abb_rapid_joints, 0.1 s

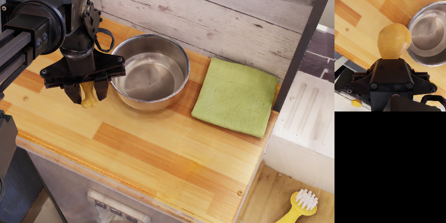R joints 15 5 28 0 55 -22, 270 73 78, 1 1 -100, 59 -80 0, 20. Camera 21 -158 607, 44 21 -88, 43 -90 0
MoveAbsJ [15.3,5.4,28.2,-0.1,55.2,-21.9], vmax, fine, tool0;
g_MoveTo 19.8;

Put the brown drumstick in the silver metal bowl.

MoveAbsJ [10.9,8.8,22.2,0.0,58.4,-25.8], vmax, fine, tool0;
g_MoveTo 0.0;
